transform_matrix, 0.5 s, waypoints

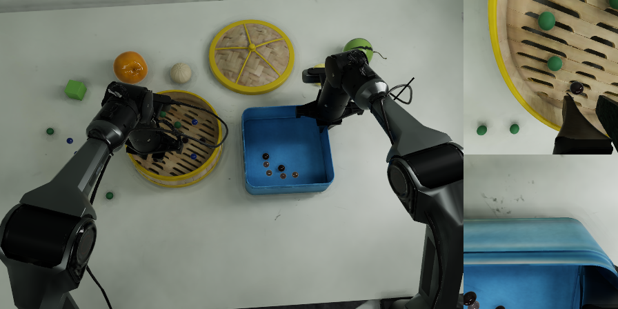R 423 -196 26, -8 0 -100, -2 -100 1, 3. L 362 191 72, -5 2 -100, -28 -96 -1, 27. Camera 56 34 855, 35 -1 -94, -7 -100 -1
right matrix: 0.996 -0.017 -0.082 0.423 -0.017 -1.000 -0.004 -0.196 -0.082 0.006 -0.997 0.026; gripper: 0.003
left matrix: 0.958 -0.282 -0.048 0.362 -0.282 -0.959 0.022 0.191 -0.052 -0.008 -0.999 0.072; gripper: 0.027

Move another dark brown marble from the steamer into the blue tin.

right matrix: 0.996 -0.016 -0.082 0.423 -0.017 -1.000 -0.006 -0.196 -0.082 0.007 -0.997 0.026; gripper: 0.000
left matrix: 0.959 -0.280 -0.050 0.365 -0.280 -0.960 0.019 0.190 -0.054 -0.004 -0.999 0.041; gripper: 0.028
